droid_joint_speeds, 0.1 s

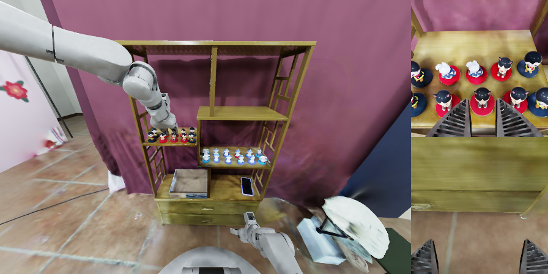R joints -68 0 -1 -102 0 -54 1, 427 -204 -71, 50 4 -86, 3 -100 -4, 119. L joints -103 46 147 -116 -159 21 44, 607 204 511, 62 0 -78, -1 -100 0, 37. Base. Camera 33 25 784, 89 0 -45, 0 -100 1

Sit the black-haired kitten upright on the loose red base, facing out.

[0.00, 0.00, 0.00, 0.00, 0.00, 0.00, 0.00, 0.01, -0.20, 0.04, 0.13, -0.18, -0.12, 0.00, 0.06, 0.68, 0.000, 0.000, 0.00]
